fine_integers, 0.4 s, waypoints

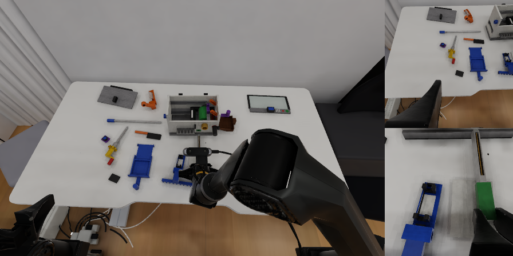R 279 -21 36, 64 3 -77, 4 -100 0, 18. L 84 305 340, 76 0 -65, -2 -100 -2, 100. Camera 22 -2 684, 54 2 -84, 3 -100 0
27897,-2132,3628,-29420,-674,-10634,1752,8423,30502,33995,-28495,357,-13045,9980

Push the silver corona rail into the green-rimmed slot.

29247,-1947,3877,-29361,-675,-10694,0,8440,30480,34015,-28502,357,-13059,9980
